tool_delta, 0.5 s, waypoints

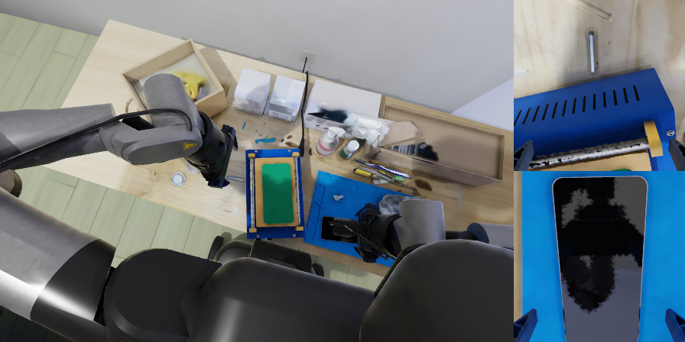R 295 705 -19, 0 100 0, 14 0 99, 85. L -64 615 156, 20 98 -3, 21 -1 98, 89. Camera 769, 1 98 22, 100 -1 0

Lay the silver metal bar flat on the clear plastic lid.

R500500500500500500501 L522489605500500499501
